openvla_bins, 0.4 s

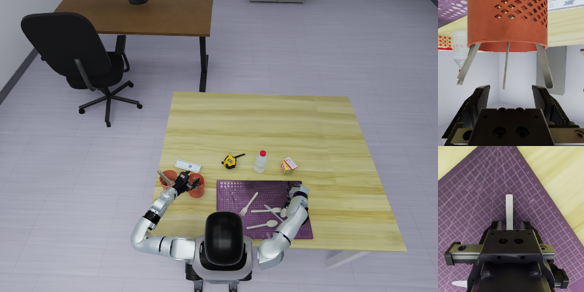R 370 270 1241, 13 40 91, 79 50 -34, 29. L -119 140 1149, 56 -44 70, -80 -49 33, 55. Camera 1184, 1 -57 -82

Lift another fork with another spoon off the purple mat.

129 128 128 128 128 128 83 128 128 128 128 128 128 179
